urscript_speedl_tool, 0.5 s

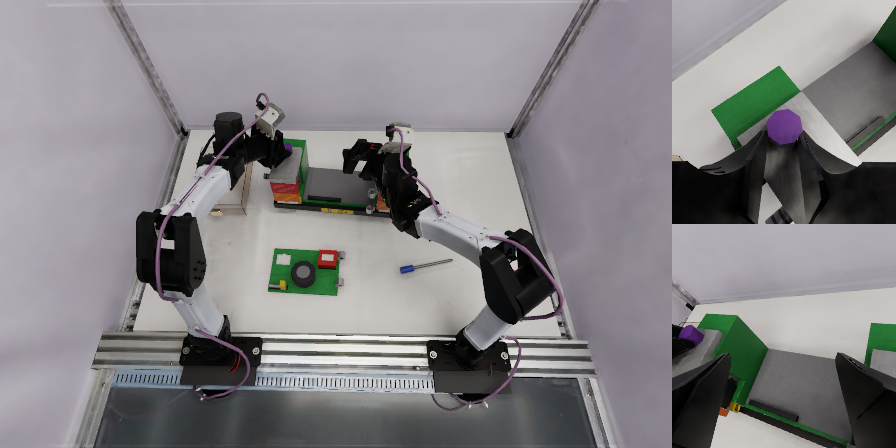R 64 712 616, -29 9 95, 90 37 24, 89. L -144 752 664, 63 38 68, 73 0 -68, 26. Camera 956, 0 87 50, 100 1 0

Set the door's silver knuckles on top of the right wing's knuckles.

speedl(in_tool([0.044, 0.108, 0.020, -0.22, 0.09, 0.02]), a=5) # right
rq_move(0) # right
speedl(in_tool([0.026, -0.002, -0.022, 0.03, 0.03, 0.01]), a=5) # left
rq_move(112) # left
